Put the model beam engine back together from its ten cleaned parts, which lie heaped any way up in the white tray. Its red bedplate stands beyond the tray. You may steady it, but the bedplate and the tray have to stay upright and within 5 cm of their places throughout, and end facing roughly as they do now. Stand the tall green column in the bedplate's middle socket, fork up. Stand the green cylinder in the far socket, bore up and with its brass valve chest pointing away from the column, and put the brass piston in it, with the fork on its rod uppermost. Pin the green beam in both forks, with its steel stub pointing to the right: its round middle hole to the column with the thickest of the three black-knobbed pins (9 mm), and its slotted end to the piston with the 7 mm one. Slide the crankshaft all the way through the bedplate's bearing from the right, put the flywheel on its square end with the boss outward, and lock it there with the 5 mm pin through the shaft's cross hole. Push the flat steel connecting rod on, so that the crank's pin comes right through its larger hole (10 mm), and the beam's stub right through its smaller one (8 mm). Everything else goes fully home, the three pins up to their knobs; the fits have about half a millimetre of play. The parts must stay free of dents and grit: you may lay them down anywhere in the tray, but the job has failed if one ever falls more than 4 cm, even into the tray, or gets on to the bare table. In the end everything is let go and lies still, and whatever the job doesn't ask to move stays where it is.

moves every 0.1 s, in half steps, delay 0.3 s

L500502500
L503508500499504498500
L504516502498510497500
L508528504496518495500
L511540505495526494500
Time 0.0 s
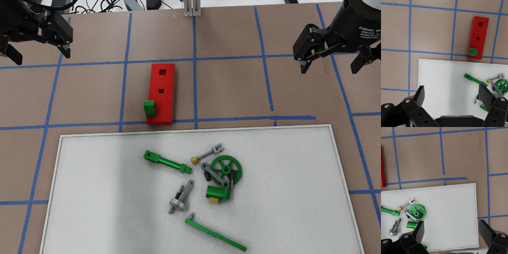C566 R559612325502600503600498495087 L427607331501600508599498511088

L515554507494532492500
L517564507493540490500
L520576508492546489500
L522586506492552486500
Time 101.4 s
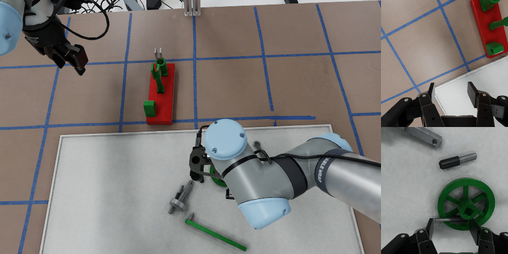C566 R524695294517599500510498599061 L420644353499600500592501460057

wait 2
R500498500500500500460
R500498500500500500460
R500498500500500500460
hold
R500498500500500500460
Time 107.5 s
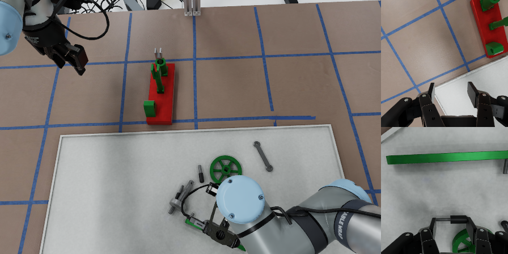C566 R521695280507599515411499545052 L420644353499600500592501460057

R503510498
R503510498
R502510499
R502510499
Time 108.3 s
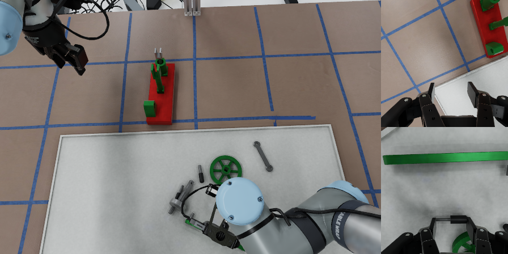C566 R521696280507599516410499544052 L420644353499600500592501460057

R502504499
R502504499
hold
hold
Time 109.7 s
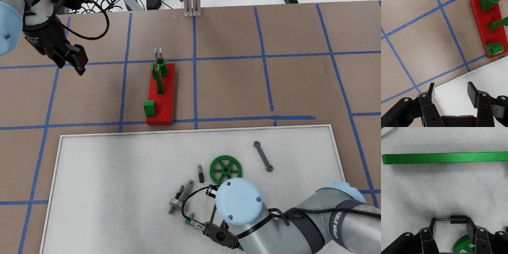C566 R521698279507599515410500544052 L420644353499600500592501460057

hold
hold
hold
hold
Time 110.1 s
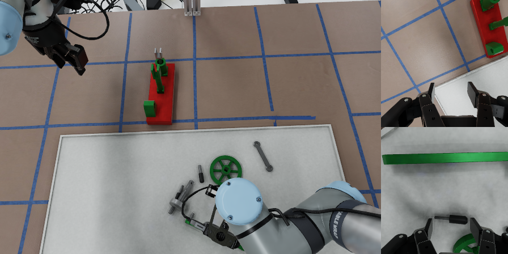C566 R521698279507599515410500544064 L420644353499600500592501460057

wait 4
R499488498
R498474497
R498432494
R495394494
R495404494
R496426495
R498456497
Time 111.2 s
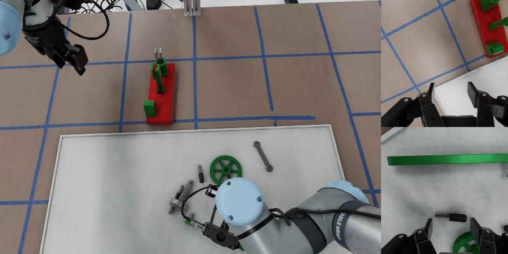C566 R521691279507599515410500544064 L420644353499600500592501460057

R499476498
R500488500
R500494500
hold
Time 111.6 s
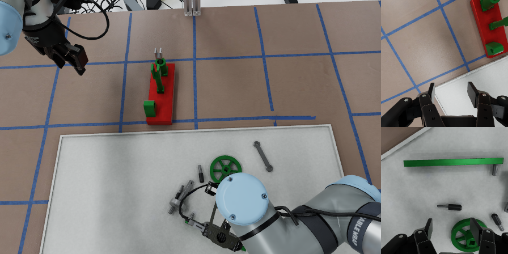C566 R520684278507599515410500544064 L420644353499600500592501460057

hold
hold
R500504500
R500504500
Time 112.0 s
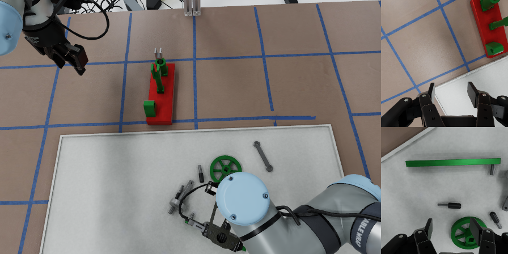C566 R520683278507599515410500544064 L420644353499600500592501460057

R500504500
hold
hold
hold
R501500502500502500500
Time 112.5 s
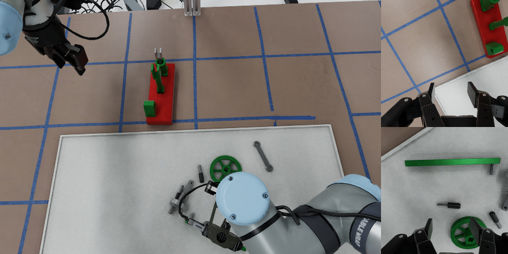C566 R520684278507599515410500544064 L420644353499600500592501460057

R505496506500510503500
R509490516500520503500
R515484528499534506500
R519474540500548507500
R526466553500562510500
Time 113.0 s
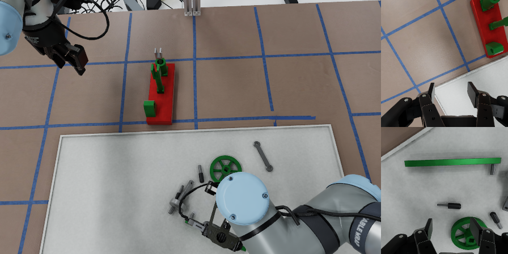C566 R521684278507599515411500545064 L420644353499600500592501460057

R533460563500574510500
R541454571499586513500
R549448575499596513500
R557442579499604513500
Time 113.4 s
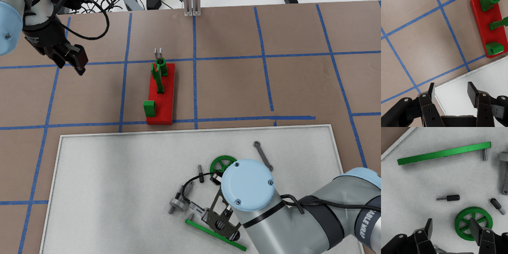C566 R523681283507599513423497563064 L420644353499600500592501460057

R566436581499612513500
R572432583499618513500
R578428581499622513500
R585426580499624513500
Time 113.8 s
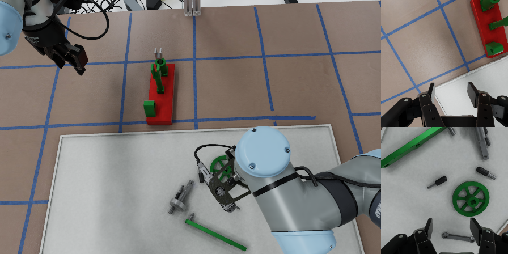C566 R530675292507599510454495589064 L420644353499600500592501460057

R588424574499624513500
R589424569499624513500
R590424563498620511500
R590426556498616511500
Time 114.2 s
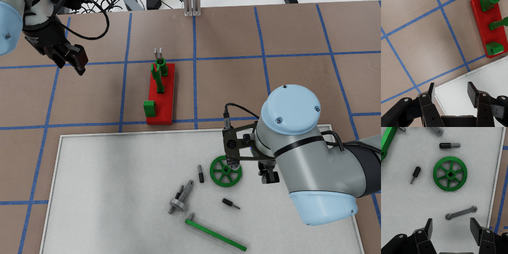C566 R540666303506600505510494599064 L420644353499600500592501460057

R588428550499610508500
R582430542499604508500
R576436537497594507500
R568442530497584507500
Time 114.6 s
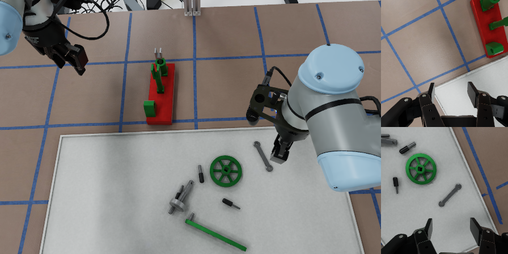C566 R550659309503600503552496586064 L420644353499600500592501460057

R559450524499570506500
R547458518498556504500
R534468513500540503500
R521478509500526503500
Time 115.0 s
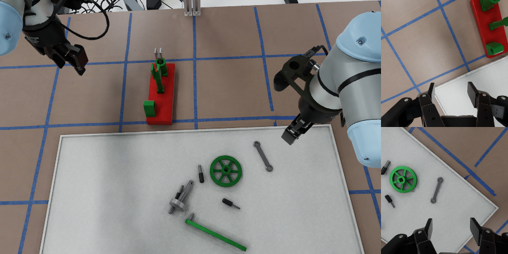C566 R559652313501600501580499560064 L420644353499600500592501460057

R512486506501514502500
R505490504501508502500
R502492503
R501494502
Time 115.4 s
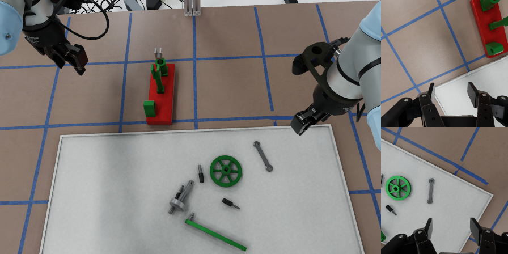C566 R563649315500600500589500546064 L420644353499600500592501460057

R501494502
hold
hold
hold
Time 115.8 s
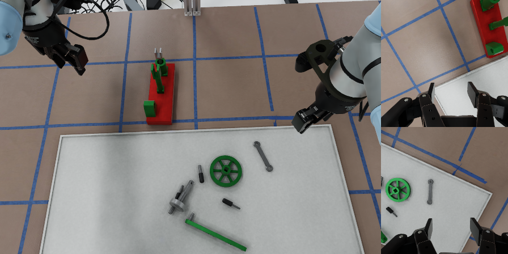C566 R563648315500600500590500545064 L420644353499600500592501460057

hold
hold
hold
L523512491496500498500
